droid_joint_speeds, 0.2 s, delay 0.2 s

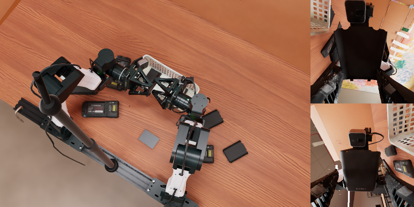R joints 16 112 40 71 -75 104, 313 8 177, -1 100 0, -25 -1 -97, 79. L joints -10 103 32 70 79 -103, 288 31 187, 2 -100 0, 25 1 97, 59. Camera -54 -205 1394, 24 15 -96, 52 -85 0

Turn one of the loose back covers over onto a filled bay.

[0.00, -0.01, 0.01, -0.03, 0.01, -0.02, 0.46, 0.00, 0.01, 0.00, 0.02, 0.00, -0.03, 0.49]
